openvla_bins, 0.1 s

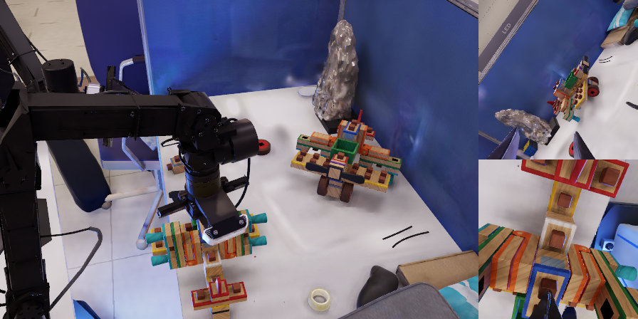R -59 121 812, 2 78 63, -88 30 -35, 0. L -200 -108 939, 99 6 -15, -6 100 3, 44. Camera 740, 0 -78 -63

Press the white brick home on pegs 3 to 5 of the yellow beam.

130 128 129 128 128 128 0 128 128 128 128 128 128 132
